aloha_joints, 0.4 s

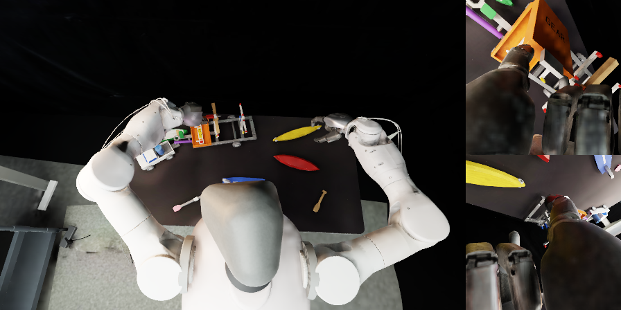R joints 112 -66 -27 82 -82 18 15, 517 -300 222, -6 36 -93, -100 -9 3, 55, tips -49 -66 196, -45 -133 200, -20 -80 98, 0 -81 92, 18 -88 81. L joints 124 -38 -57 76 -131 -33 21, 568 230 209, 52 13 -84, 23 -97 0, 53, tips -47 67 193, -45 133 199, -16 79 100, 3 80 94, 21 85 83. Camera 67 45 1156, 34 1 -94, 4 -100 0
[2.168, -0.666, -1.000, 1.329, -2.291, -0.570, 0.369, 0.55, -0.047, 0.067, 0.193, -0.045, 0.133, 0.199, -0.016, 0.079, 0.100, 0.003, 0.080, 0.094, 0.021, 0.085, 0.083, 1.951, -1.155, -0.471, 1.427, -1.436, 0.319, 0.270, 0.59, -0.049, -0.066, 0.196, -0.045, -0.133, 0.200, -0.020, -0.080, 0.098, 0.000, -0.081, 0.092, 0.018, -0.088, 0.081]

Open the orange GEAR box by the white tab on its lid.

[2.185, -0.679, -1.007, 1.364, -2.300, -0.559, 0.356, 0.59, -0.047, 0.068, 0.193, -0.045, 0.133, 0.199, -0.016, 0.079, 0.100, 0.003, 0.080, 0.094, 0.021, 0.085, 0.083, 1.944, -1.139, -0.472, 1.426, -1.435, 0.317, 0.262, 0.33, -0.046, -0.073, 0.195, -0.042, -0.125, 0.199, -0.020, -0.080, 0.098, 0.000, -0.081, 0.092, 0.018, -0.088, 0.081]
